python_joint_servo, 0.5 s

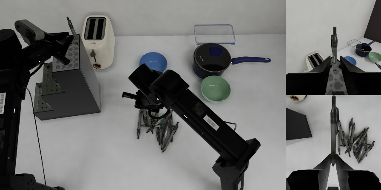R joints 46 112 124 -81 2 56, 310 5 196, 22 23 -95, -15 -95 -27, 10. L joints 7 91 96 -22 44 12, 465 234 372, 75 -61 -23, -63 -78 1, 20. Camera 0 0 902, 44 1 -90, 0 -100 -1
right.servo_j([0.800, 1.959, 2.168, -1.421, 0.041, 0.975])
right.gripper.move(0.010)
left.servo_j([0.120, 1.588, 1.683, -0.390, 0.776, 0.216])
left.gripper.move(0.020)

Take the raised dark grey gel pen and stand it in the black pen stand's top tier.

right.servo_j([0.785, 1.797, 2.028, -1.303, -0.013, 0.644])
right.gripper.move(0.000)
left.servo_j([0.131, 1.368, 1.575, -0.519, 0.792, 0.232])
left.gripper.move(0.026)
